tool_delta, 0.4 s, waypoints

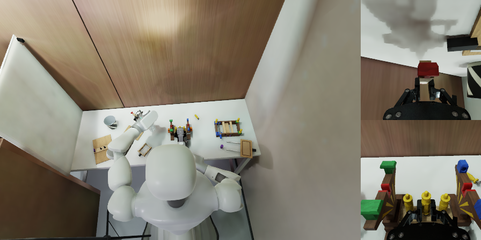R -34 1235 673, -6 26 96, 100 0 6, 14. L -366 1230 790, -53 70 47, -66 1 -75, 14. Camera 1298, -2 85 52, 100 3 0

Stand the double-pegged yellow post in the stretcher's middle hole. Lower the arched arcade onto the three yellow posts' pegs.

R497500501500500500486 L500500500500500500486
